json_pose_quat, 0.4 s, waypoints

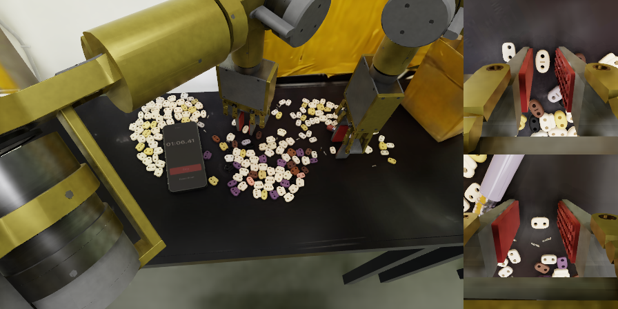R 541 -117 21, 0 0 -100, -100 1 0, 33. L 599 76 19, 13 -7 -99, -44 -90 0, 19. Camera 207 141 559, 51 -5 -86, -5 -100 2
{"right": {"position": [0.541, -0.117, 0.021], "rotation": [0.002, 0.704, -0.710, 0.000], "gripper": 0.033}, "left": {"position": [0.599, 0.076, 0.019], "rotation": [0.019, 0.971, -0.226, 0.071], "gripper": 0.019}}

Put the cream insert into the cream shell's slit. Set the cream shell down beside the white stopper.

{"right": {"gripper": 0.034}, "left": {"position": [0.601, 0.079, 0.016], "rotation": [0.017, 0.972, -0.223, 0.070], "gripper": 0.021}}
